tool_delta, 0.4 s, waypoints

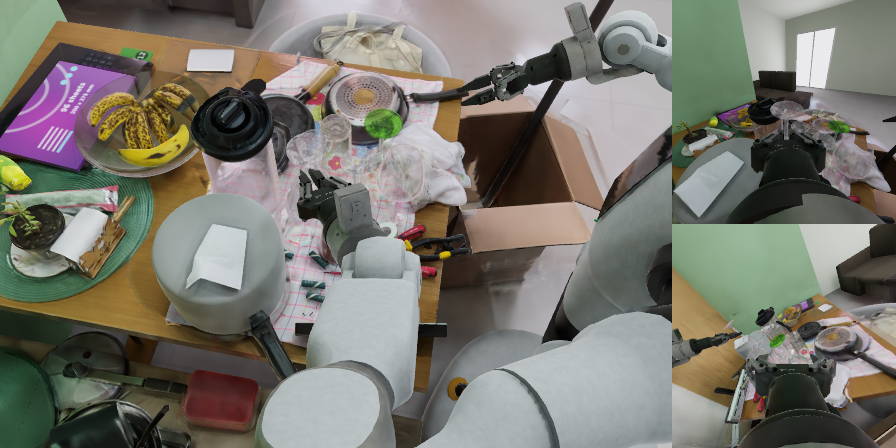R 232 808 775, -92 40 -6, 16 51 85, 97. L -53 769 571, -36 40 85, 93 5 37, 11. Camera 1040, 0 85 52, 100 0 0

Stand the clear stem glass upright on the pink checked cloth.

R530475539518506518499 L511514474482512513489
